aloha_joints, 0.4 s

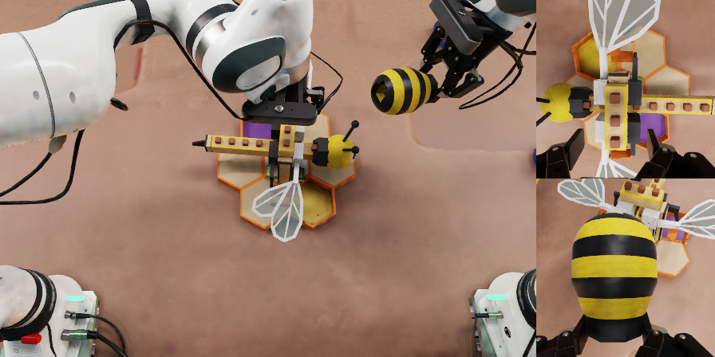R joints 12 -15 5 -133 31 111 -102, 384 -284 300, -22 42 -88, 95 30 -9, 57. L joints -67 14 10 -102 -3 118 129, 340 -6 264, -1 -2 -100, 9 100 -2, 69. Camera -89 19 1042, 36 1 -93, 0 -100 -2
[-1.166, 0.243, 0.174, -1.789, -0.053, 2.056, 2.258, 0.79, 0.211, -0.265, 0.086, -2.328, 0.538, 1.935, -1.782, 0.65]

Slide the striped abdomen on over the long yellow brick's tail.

[-1.167, 0.253, 0.174, -1.777, -0.050, 2.050, 2.254, 0.79, 0.211, -0.265, 0.086, -2.328, 0.538, 1.935, -1.782, 0.19]
